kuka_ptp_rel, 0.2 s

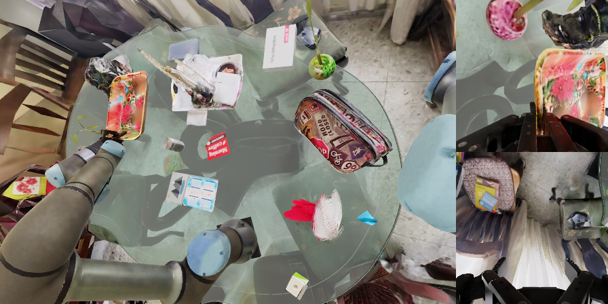R joints 45 -128 110 -95 -70 -41, 363 -516 438, 50 -7 -86, 13 99 0, 88. L joints 125 -66 110 -159 -124 143, 573 679 126, 56 -34 -76, 63 -42 65, 8. Camera 1 -1 852, 33 33 -89, -36 -82 -44

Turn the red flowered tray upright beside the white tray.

L: PTP_REL {A1 -3.56, A2 3.56, A3 -3.31, A4 -1.95, A5 1.65, A6 -3.40}
L: GRIP(0.2)
